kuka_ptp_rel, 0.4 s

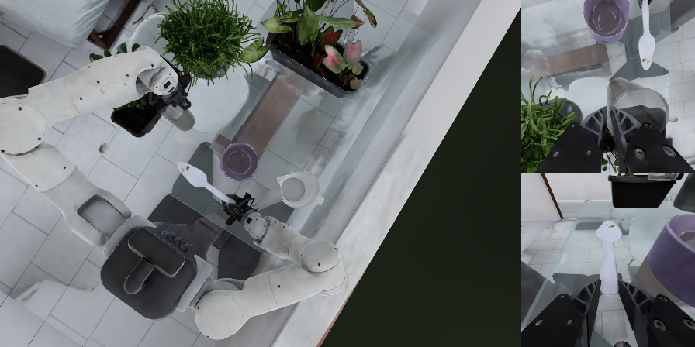R joints 5 -54 -70 -120 54 -19 -12, 197 -10 15, -1 78 -62, 100 1 0, 24. L joints 119 48 -110 -100 -43 13 -68, 398 291 267, -1 1 -100, -98 17 1, 4. Camera 302 -111 1191, 6 4 -100, 58 -82 0

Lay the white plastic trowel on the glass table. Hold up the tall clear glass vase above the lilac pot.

R: PTP_REL {A1 -0.46, A2 0.25, A3 0.11, A4 -0.01, A5 -0.87, A6 -0.03, A7 -0.63}
R: GRIP(44.4)
L: GRIP(0.0)
